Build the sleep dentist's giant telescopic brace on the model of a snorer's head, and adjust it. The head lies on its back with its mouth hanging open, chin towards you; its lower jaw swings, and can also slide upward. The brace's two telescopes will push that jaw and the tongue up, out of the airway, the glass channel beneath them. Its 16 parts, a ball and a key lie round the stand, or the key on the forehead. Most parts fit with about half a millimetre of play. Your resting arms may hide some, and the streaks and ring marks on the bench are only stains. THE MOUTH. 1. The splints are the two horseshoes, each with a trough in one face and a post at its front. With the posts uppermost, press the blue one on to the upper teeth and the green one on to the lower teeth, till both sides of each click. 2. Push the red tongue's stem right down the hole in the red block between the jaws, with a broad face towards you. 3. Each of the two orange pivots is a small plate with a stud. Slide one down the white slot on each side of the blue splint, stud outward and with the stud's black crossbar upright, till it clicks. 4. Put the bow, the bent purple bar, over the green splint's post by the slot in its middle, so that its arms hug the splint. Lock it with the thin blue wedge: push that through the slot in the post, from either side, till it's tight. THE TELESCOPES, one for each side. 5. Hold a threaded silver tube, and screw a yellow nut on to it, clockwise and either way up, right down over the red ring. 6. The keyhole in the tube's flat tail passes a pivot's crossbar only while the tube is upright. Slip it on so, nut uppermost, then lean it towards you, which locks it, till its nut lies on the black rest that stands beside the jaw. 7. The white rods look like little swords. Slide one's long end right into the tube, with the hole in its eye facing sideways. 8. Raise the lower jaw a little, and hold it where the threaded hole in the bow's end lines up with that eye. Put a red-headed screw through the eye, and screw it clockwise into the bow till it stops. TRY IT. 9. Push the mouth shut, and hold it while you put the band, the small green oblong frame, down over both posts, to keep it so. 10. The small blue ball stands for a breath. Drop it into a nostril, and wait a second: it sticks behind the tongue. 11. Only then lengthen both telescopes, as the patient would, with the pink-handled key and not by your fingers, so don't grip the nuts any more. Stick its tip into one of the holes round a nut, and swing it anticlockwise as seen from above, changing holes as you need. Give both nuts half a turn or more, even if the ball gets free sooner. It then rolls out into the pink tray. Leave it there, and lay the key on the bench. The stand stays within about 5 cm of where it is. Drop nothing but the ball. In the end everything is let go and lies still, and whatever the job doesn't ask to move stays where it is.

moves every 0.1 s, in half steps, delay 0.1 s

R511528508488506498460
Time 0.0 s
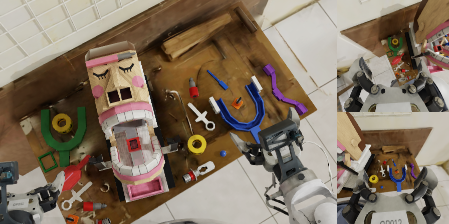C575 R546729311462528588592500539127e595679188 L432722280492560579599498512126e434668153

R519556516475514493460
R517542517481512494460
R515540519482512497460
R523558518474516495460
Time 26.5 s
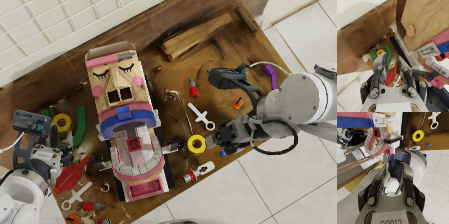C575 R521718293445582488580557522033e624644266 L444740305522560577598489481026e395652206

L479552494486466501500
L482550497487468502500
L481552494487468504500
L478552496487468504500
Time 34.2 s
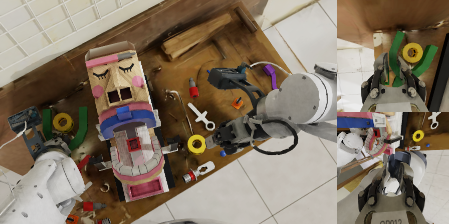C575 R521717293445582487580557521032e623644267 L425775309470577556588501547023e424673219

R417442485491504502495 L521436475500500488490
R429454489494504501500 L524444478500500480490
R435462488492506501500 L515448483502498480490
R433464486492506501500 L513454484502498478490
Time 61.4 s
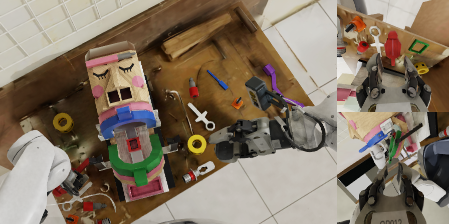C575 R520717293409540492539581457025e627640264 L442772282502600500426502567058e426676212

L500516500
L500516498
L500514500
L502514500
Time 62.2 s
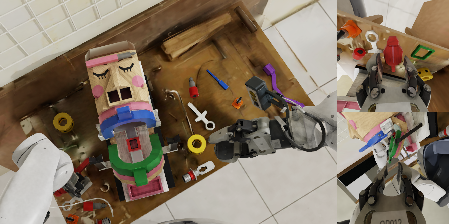C575 R520717293409540492539581457025e627640264 L441778282501600499426502568058e428676215

hold
hold
hold
L500500500500500500472
L500500500500500500472
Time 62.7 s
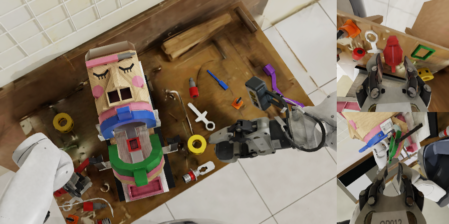C575 R520717293409540492539581457025e627640264 L442778282501600499427502568048e428676215

L500500500500500500482
L500500500500500500485
L500500500500500500485
L500500500500500500485
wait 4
R500500500500500500511 L500470500
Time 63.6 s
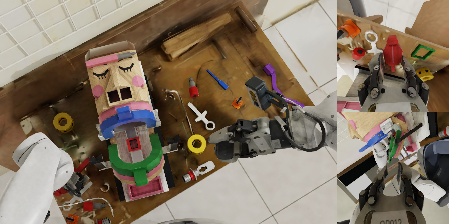C575 R520717293409540492539581457025e627640264 L442778282501600499427502568045e427676214

R500500500500500500511 L498440500500502500490
R500500500500500500507 L497446504
L487452504507514507490
L480450500510526514490
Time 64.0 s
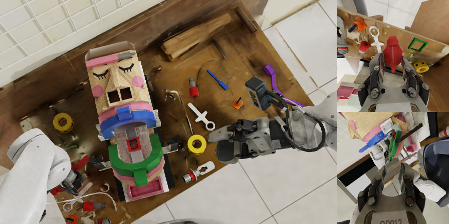C575 R520717293409540492539581457035e627640264 L441768282499600500430499571045e424676211

L475456502511532518490
L476470500509532518490
L478476498509534516490
L476476500509534516490
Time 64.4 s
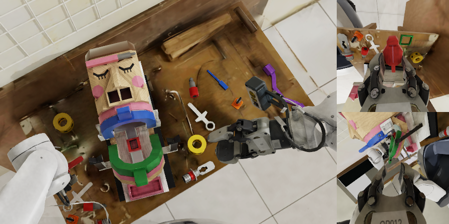C575 R520717293409540492539581457035e627640264 L436760283488599509449486585045e418673207

L476476500509532518490
L478478500509532518490
R475490491500502490500 L480480498509530516490
R449480480500502480500 L480480498508528514490
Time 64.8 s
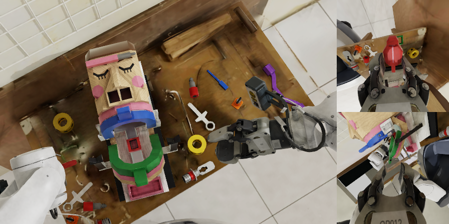C575 R520717293409541492540580456035e627640264 L432757284480596518469476592045e413671205

R442468475501500482500 L484484499506522511490
R441468477502502480500 L486484501506520511490
R440470475500502476500 L486482501506524513490
R442466475501500482500 L484484501506522511490
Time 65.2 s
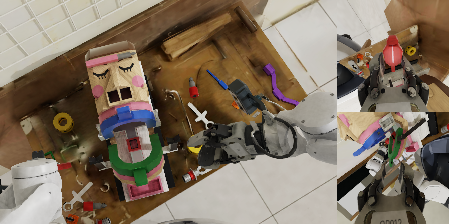C575 R509714289417556495552573455035e625639266 L429753284475593527487469594045e408667203

R441468477501500482500 L486484499506522511490
R440472475500502476500 L486482499508524514490
R442468475502500480500e454520538 L488484498506520511490
R442468475502500480500e446524539 L489484496506520511490e471472501
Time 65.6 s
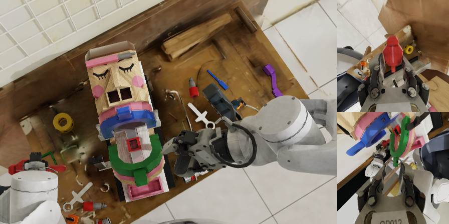C575 R498708285427568497562564454035e618640274 L426750285473589536505464593045e403663201

R440472475500502478500 L490482498506524513490e471468501
R442470473501498482500 L490482500506522511490
R443470477502500480500 L494484499506522511490
R439472479502502476500 L492482497508524514490
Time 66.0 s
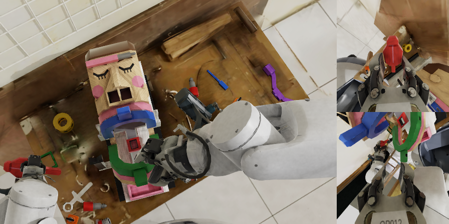C575 R487704280439579499570553452035e604643283 L424747285471585544523461589045e399659201

R440472481504500480500 L495486495506520511490
R444472484504500480500 L495486495506520511490
R440472483502502476500 L499484496506524511490
R442470483502502480500 L499486494504522511490
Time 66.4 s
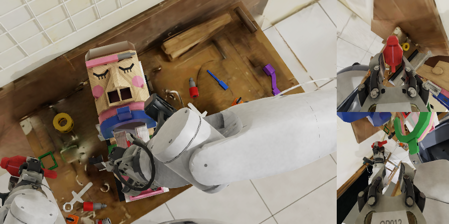C575 R476699275453588500577541451035e584641291 L423743285472580553540460582045e395655200

R441472487504502480500 L499484494506520511490
R440472485502504476500 L499482496508522512490
R442472485502504480500 L499486494506520511490
R441472487504504480500 L499486494506522511490
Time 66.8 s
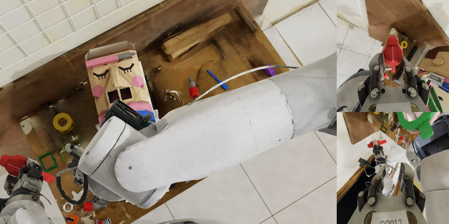C575 R465694271468595501582528450035e560634294 L423740284474575561556460573045e393651198

R439472487502504476500 L503484494506524511490
R444474486502504478500e400430471 L499486492504520511490
R470486499504502491500e448440482 L501484492506524513490
R492496511 L501480492509530516490
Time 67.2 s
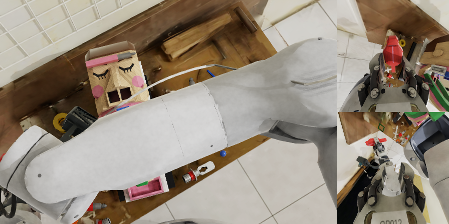C575 R454689267481598502584517448035e542625290 L424737283479570568570463561045e390647197

R502502509 L500478490509532516490
L500478490509532518490
Re498480498 L499478492509532518490
Re498478498 L502480490507532516490
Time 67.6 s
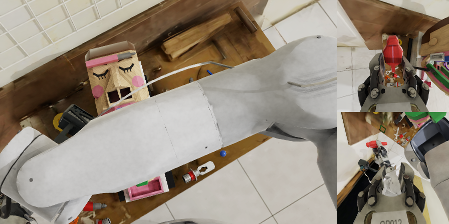C575 R454688268482598503584517448035e540621290 L425732282487563577586469540045e387641196

L500480490509530518490
L499478492509530518490
L504478489507532516490
L502476490509532518490
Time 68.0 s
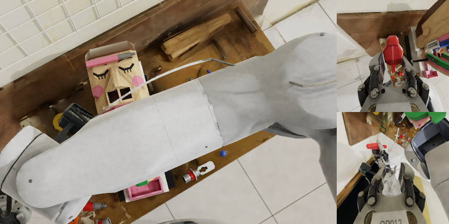C575 R454688268482598504584517448035e540619290 L426728281499557582596478516045e385636194

L506476487509532518490
L511476486509530516490
L519472483509530516490
L526470480509532518490
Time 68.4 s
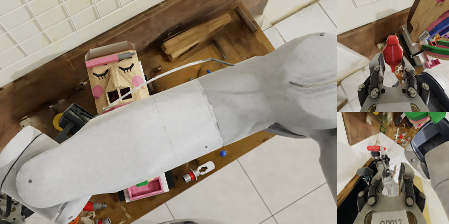C575 R454689268482598503584517448035e540619290 L429723279512551585599490492045e383630191

L537464474509532518490
L544462471509530516490
L546464470508528514490
L539468475506524511490
